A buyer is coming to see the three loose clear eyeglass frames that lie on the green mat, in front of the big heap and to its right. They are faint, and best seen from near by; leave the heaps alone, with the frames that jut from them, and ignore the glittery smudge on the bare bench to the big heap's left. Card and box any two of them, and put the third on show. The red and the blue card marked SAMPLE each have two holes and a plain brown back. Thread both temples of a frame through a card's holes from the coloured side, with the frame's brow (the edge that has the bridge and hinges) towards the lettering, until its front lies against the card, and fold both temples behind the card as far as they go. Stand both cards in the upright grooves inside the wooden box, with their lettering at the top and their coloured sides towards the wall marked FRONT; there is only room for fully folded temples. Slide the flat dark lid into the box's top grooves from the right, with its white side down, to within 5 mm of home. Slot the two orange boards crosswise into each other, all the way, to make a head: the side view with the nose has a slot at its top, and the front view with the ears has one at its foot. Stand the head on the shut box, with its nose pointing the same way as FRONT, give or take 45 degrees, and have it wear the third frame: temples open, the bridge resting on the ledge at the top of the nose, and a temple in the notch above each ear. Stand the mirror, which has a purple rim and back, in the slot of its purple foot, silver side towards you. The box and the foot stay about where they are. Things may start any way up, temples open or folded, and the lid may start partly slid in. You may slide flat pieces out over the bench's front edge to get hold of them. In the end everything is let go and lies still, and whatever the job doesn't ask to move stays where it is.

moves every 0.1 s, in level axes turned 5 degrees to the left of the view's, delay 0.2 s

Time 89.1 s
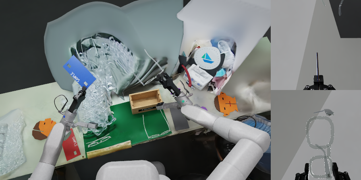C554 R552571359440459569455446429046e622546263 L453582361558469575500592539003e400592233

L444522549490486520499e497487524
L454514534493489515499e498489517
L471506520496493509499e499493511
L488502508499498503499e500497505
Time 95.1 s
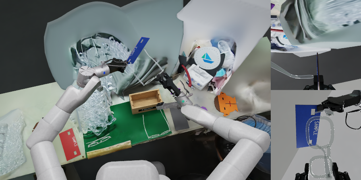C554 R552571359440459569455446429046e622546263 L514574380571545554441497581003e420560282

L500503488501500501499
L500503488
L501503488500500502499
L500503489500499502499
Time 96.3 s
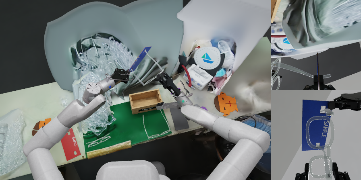C554 R552571359440459569455446429046e622546263 L515577367563541566435481574003e413568276

L508506490511500501498
L506506492506500501498
L506506493504500502498
L505504494506499502498
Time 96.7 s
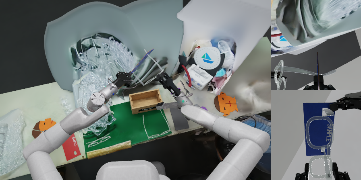C554 R552571359440459569455446429046e622546263 L517578364562534570435472571003e412571274

L507506492505500502498
L507505493503500502498
L506503495502501501498
L506503494502502501498
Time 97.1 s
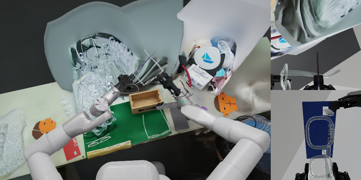C554 R552571359440459569455446429046e622546263 L519579362560531574435465567003e412572273

L505504495502501502498
L505503496e499492503
L505503496501501502498e498491503
L504500497502502502498
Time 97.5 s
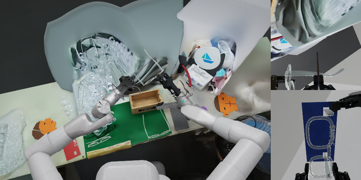C554 R552571359440459569455446429046e622546263 L521581360560531574437462568003e412572273

L502500498
L503500497
L503500497
L504502496501501501498
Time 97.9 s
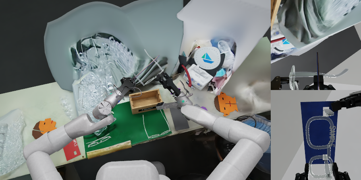C554 R552571359440459569455446429046e622546263 L521581359561530573438461568003e412570274

L504503496e499494503
L505503496e500493503
L504500497
L504500496501501501498
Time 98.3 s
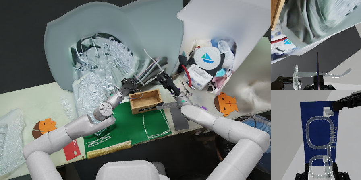C554 R552571359440459569455446429046e622546263 L523582358561531573438460568003e412569274

L504501496
L503500498
L502500499
hold
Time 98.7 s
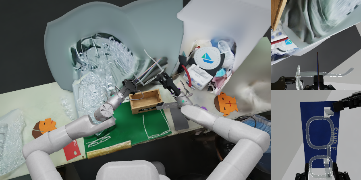C554 R552571359440459569455446429046e622546263 L523582357561531573439459568003e412569274

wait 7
L503500498501501501498
L506501495501503502498
L507502494501503502498
L506502495501502501498
L506503495
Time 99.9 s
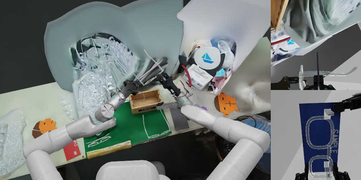C554 R552571359440459569455446429046e622546263 L525583356562531572442457569003e413568275

L505503495e500494503
L504504495500501501498e499493503
L503502496
L501501498
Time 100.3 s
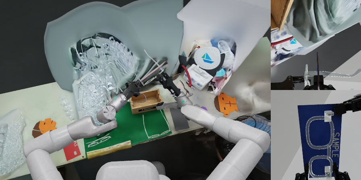C554 R552571359440459569455446429046e622546263 L528584353563531571443456570003e413568276

L502502497
L503503496
L504504495
L504504495
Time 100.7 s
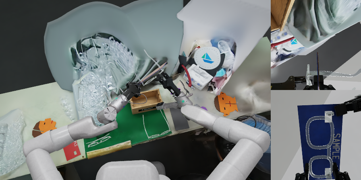C554 R552571359440459569455446429046e622546263 L528584353563531571443455569003e413567276

L503504495
L503504495e500496501
L504504495e500496502
L503502497
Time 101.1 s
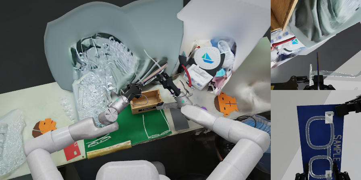C554 R552571359440459569455446429046e622546263 L529585351563531571443456570003e414567276

L503502497
L502502497
L502502497
L501502498
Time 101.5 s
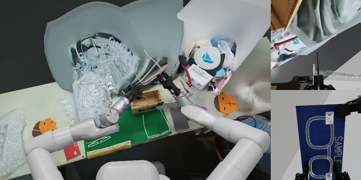C554 R552571359440459569455446429046e622546263 L530585351563531571443455569003e414567277

L501502498
L501502498
L501502498
L501502498
L501502498
L501501498
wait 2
L501501499500500500514
L501501499500500500513
L499500501500500500510
L497499503
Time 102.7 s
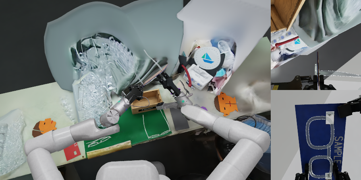C554 R552571359440459569455446429046e622546263 L531586349564531570444456570013e414567277

L497499504
L498498503
L499498502
L496497497
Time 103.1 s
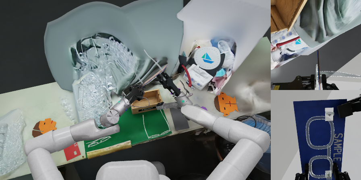C554 R552571359440459569455446429046e622546263 L530586350563531571444456570014e413567276

L492495492
L490495490
L491496490
L493493496499502499496
